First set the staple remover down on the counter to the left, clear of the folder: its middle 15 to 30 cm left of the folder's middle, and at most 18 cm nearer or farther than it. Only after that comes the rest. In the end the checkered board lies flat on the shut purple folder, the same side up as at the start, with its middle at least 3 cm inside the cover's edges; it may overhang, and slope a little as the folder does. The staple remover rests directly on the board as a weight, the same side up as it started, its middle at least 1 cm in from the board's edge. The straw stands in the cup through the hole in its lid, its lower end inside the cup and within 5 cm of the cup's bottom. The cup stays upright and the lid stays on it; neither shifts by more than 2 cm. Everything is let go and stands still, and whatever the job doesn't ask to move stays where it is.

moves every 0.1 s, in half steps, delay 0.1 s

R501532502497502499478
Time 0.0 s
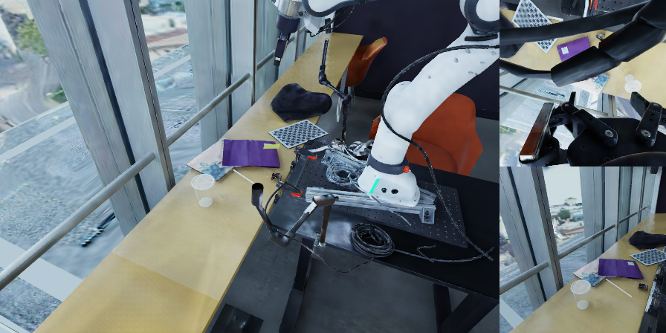C538 R528593518485597521476517404089e648532456

R501564502496504497478
R500610504493506495479
R499644507491510496489
R501666511489512497500
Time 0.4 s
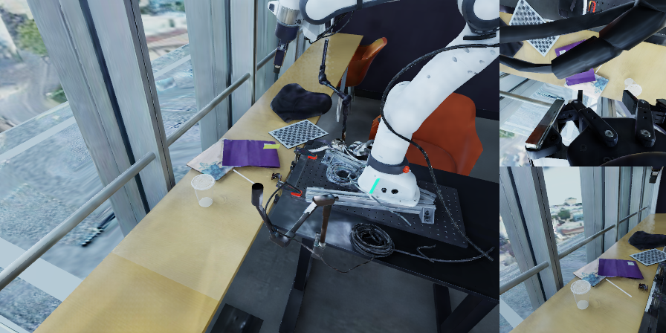C538 R528602518488597519476516404067e646531457

R501674511486514496500
R503674510486514496500
R502672508486514496500
R500670509487514498500
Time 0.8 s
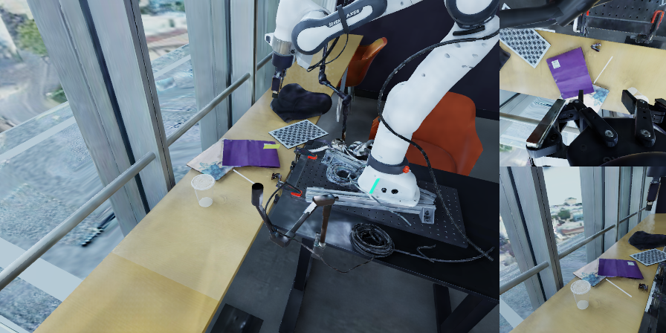C538 R529631520493599513471510405066e636529463

R500670509487514498500
R500670509486514496500
R499672510488516495500
R497672511488516495500
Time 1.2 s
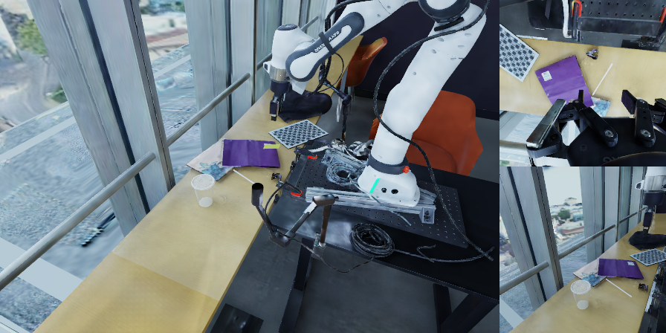C538 R529656520497600507466505406066e621529470

R497674511488514495500
R497674511489512497500
R497674511492510498500
R493670513495508498500
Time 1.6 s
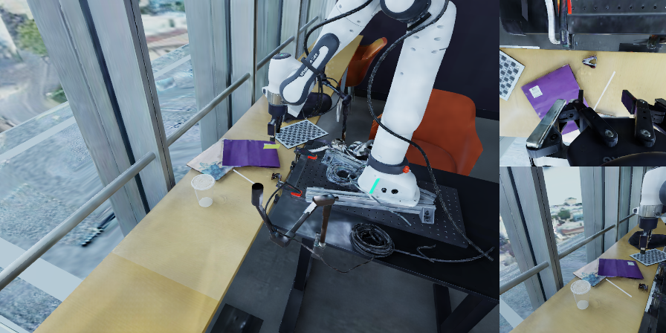C538 R530682520500600501460501408066e602534480

R490666515
R488646516
R487626514
R486582512
